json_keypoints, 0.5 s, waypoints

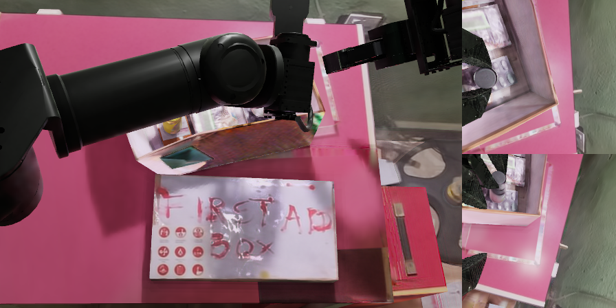R 583 -218 161, 31 32 -90, 38 -90 -19, 61. L 560 -102 104, 43 -2 -90, -5 -100 0, 27. Camera 150 6 859, 36 -6 -93, 1 -100 7
{"right": {"points": [546.1, -255.9, 268.2, 567.9, -181.3, 168.3, 598.8, -254.2, 153.2]}, "left": {"points": [507.8, -99.3, 212.1, 558.6, -124.9, 103.9, 560.9, -78.3, 104.0]}}

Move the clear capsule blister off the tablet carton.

{"right": {"points": [546.2, -256.1, 268.3, 568.1, -181.9, 168.3, 598.7, -254.1, 153.3]}, "left": {"points": [509.2, -100.3, 242.2, 561.1, -123.1, 134.6, 563.0, -83.4, 134.5]}}
